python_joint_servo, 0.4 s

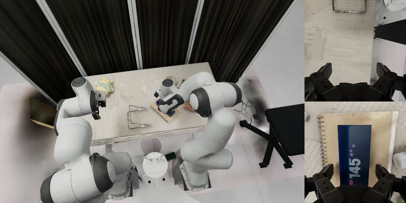R joints -18 20 30 -143 -26 158 -47, 445 -118 41, 0 0 -100, 61 -79 0, 80. L joints 6 -31 7 -156 5 124 51, 350 330 257, 0 0 -100, -100 -6 0, 85. Camera -160 20 1255, 48 -3 -88, -10 -100 -2
right.servo_j([-0.308, 0.341, 0.525, -2.490, -0.462, 2.749, -0.823])
right.gripper.move(0.080)
left.servo_j([0.097, -0.546, 0.129, -2.717, 0.079, 2.170, 0.889])
left.gripper.move(0.085)

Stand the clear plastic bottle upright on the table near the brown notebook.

right.servo_j([-0.403, 0.201, 0.656, -2.511, -0.271, 2.655, -0.963])
